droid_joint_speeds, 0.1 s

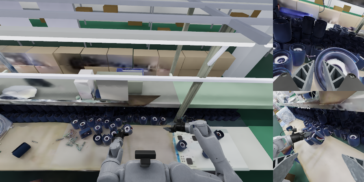R joints 16 14 -1 -122 97 59 36, 323 -202 451, 34 77 -54, 66 -60 -45, 82. L joints 118 -79 -86 -140 -31 43 20, 395 163 248, 89 -11 -43, -1 -98 22, 16. Camera -113 69 1314, 69 -3 -72, -1 -100 3

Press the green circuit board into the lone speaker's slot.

[0.00, 0.00, 0.00, 0.00, 0.00, 0.00, 0.00, 0.00, -0.21, -0.09, 0.19, 0.08, 0.05, 0.08, 0.09, 1.00]
